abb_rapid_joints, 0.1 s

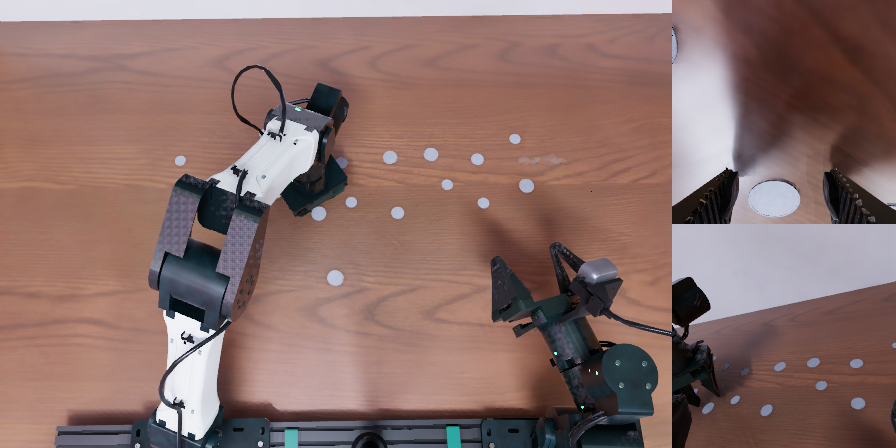R joints -1 1 1 -4 -21 18, 233 -199 187, 94 33 -7, 29 -90 -34, 96. L joints -23 128 92 -54 1 -55, 386 96 16, -1 0 -100, 55 -83 0, 34. Camera 30 25 906, 33 4 -94, 0 -100 -4
T_ROB_R: MoveAbsJ [-1.0,1.5,1.2,-4.1,-20.6,18.1], vmax, fine, tool0;
T_ROB_R: g_MoveTo 96.2;
T_ROB_L: MoveAbsJ [-22.7,128.1,92.2,-53.9,1.5,-55.0], vmax, fine, tool0;
T_ROB_L: g_MoveTo 34.5;

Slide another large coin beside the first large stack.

T_ROB_L: MoveAbsJ [-21.9,129.1,91.5,-53.2,1.8,-55.7], vmax, fine, tool0;
T_ROB_L: g_MoveTo 34.3;
